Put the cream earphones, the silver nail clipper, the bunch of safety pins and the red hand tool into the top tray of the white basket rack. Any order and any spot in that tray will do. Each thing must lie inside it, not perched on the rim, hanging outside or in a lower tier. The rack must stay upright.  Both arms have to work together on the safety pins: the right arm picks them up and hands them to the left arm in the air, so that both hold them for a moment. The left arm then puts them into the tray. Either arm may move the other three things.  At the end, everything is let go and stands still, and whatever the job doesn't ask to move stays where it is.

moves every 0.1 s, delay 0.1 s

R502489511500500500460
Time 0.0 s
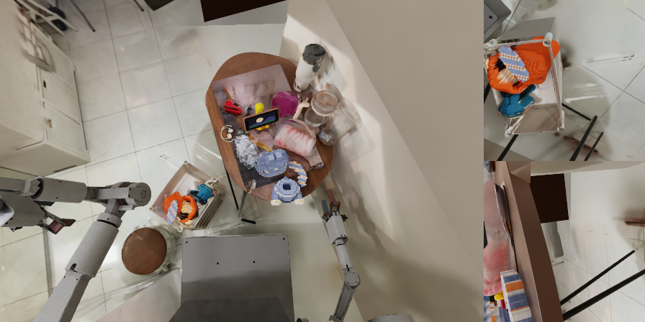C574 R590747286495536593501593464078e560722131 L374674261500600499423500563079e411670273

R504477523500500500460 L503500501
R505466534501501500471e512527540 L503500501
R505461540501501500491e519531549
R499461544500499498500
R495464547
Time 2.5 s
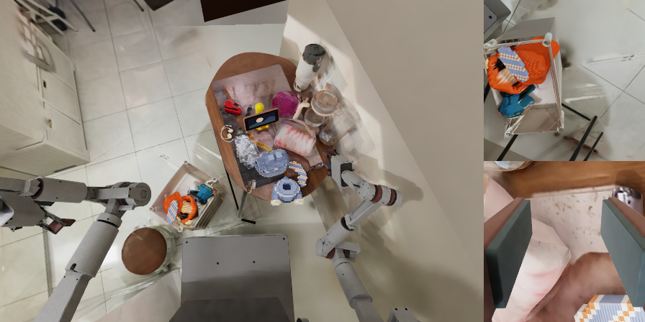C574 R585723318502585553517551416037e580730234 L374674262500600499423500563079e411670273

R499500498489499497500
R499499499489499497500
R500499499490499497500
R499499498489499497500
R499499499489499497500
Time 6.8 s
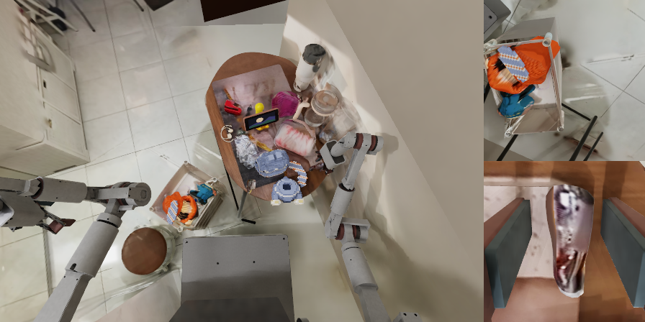C574 R585741315506600503532501405031e586719249 L374674262500600499423500563079e411670273

R500500500500500500476
R500500500500500500484
R500500500500500500484
R500500500500500500484
R498485498
R496469497501499500490
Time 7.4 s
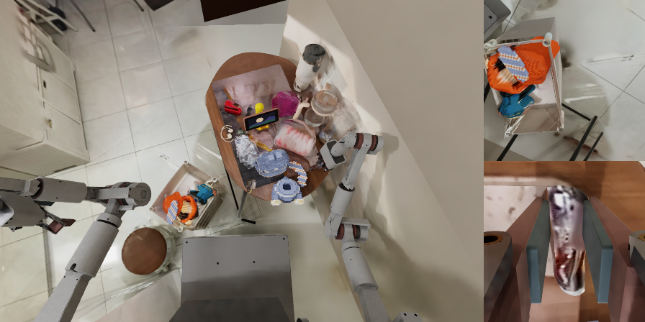C574 R585740314506600502532500405017e586719250 L374674262500600499423500563079e411670273

R490458495504492501490
R485454490505487502490
R475458489506486502490
R466463490507484502490
R460467489506483502490
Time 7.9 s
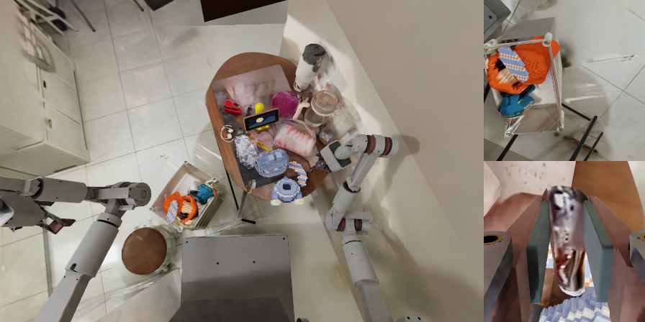C574 R576719309502599510550508414017e584712257 L374674262500600499423500563079e411670273

R458469489506483503490
R457470489507483503490
R457470489507484502490
R456470489506483502490
R456469488506483503490
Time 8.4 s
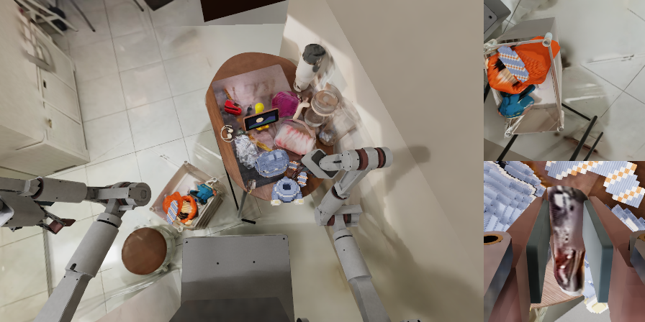C574 R553702303493598521574519436017e572705261 L374674262500600499423500563079e411670273

R459472489506485503490
R462474490506486502490
R480486494503492501490
R496497499
hold
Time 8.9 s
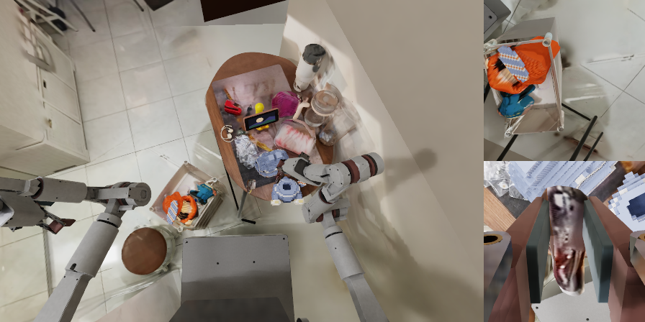C574 R535690298484595527586527456017e561698264 L374674262500600499423500563079e411670273

hold
R498500502500499500490e500500500
R493502506501497499490e499501499
R487506511503494498490e498503497
R479509515504491497490e497505496
R472513519504489496490e495505495
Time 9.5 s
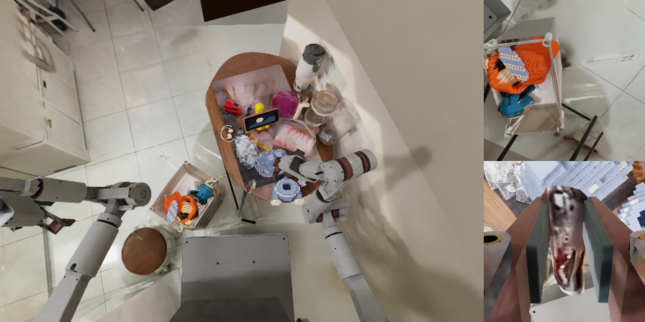C574 R532692302484594529589526463017e561699263 L374674262500600499423500563079e411670273

R465517521504486496490e494506494
R458521522505484496490e494507493
R451526521506483496490e493508492
R445532519505481496490e493509491
R440538517505480496490e492509491
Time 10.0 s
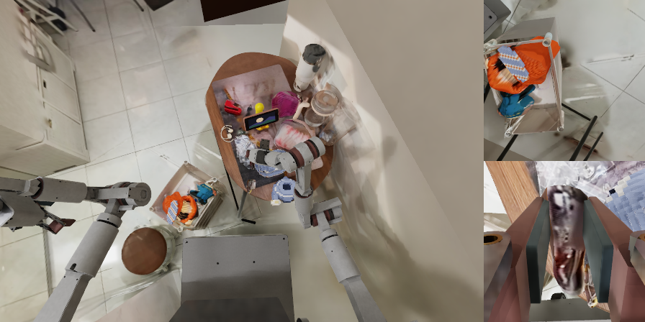C574 R512701314482592534597523490017e558702260 L374674262500600499423500563079e411670273

R437543513506480496490e492509490
R435548507505480497490e492510489
R435552503505480498490e492510489
R437557499505481499490e493510488
R440560494505482499490e492509488
